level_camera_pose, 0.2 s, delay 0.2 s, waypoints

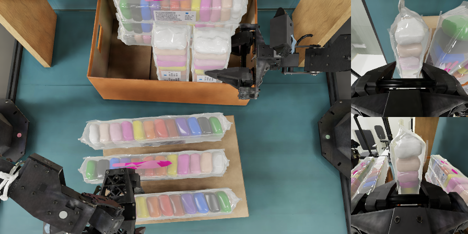R 65 597 284, -99 15 7, 7 1 100, 40. L -82 656 -16, 27 96 1, -6 0 100, 63. Camera 795, -1 96 27, 100 1 0
R516649321401515507507501600040 L480664246527596501494500600063

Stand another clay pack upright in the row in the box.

R516650321402516507507501600064 L479665247527596502493500600008
